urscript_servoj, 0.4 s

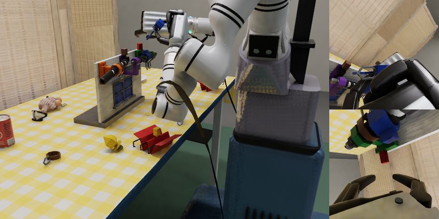R joints 85 -88 -16 -117 -31 110 -93, 462 -123 265, 74 -43 -51, 59 78 20, 30, tips -7 74 133, -6 126 140, -14 89 85, -32 88 81, -51 93 79. L joints -33 -124 -37 -47 -25 -99 245, 334 4 315, 89 -45 8, -38 -64 67, 33, tips 13 68 134, 15 124 141, 20 86 84, 37 87 77, 55 94 72. Camera -49 878 391, 36 -86 -35, -92 -39 0
servoj([1.4876, -1.5280, -0.2848, -2.0435, -0.5415, 1.9216, -1.6264]) # right
rq_move(181) # right
set_thumb([-0.007, 0.074, 0.133]) # right
set_index([-0.006, 0.126, 0.140]) # right
set_middle([-0.014, 0.089, 0.085]) # right
set_ring([-0.032, 0.088, 0.081]) # right
set_little([-0.051, 0.093, 0.079]) # right
servoj([-0.5703, -2.1607, -0.6408, -0.8236, -0.4294, -1.7336, 4.2677]) # left
rq_move(174) # left
set_thumb([0.013, 0.068, 0.134]) # left
set_index([0.015, 0.124, 0.141]) # left
set_middle([0.020, 0.086, 0.084]) # left
set_ring([0.037, 0.087, 0.077]) # left
set_little([0.055, 0.094, 0.072]) # left

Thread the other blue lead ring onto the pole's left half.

servoj([1.4261, -1.4350, -0.3060, -2.1318, -0.7167, 1.9046, -1.4029]) # right
rq_move(175) # right
servoj([-0.5704, -2.1607, -0.6407, -0.8225, -0.4296, -1.7341, 4.2693]) # left
rq_move(255) # left
set_little([0.056, 0.094, 0.073]) # left
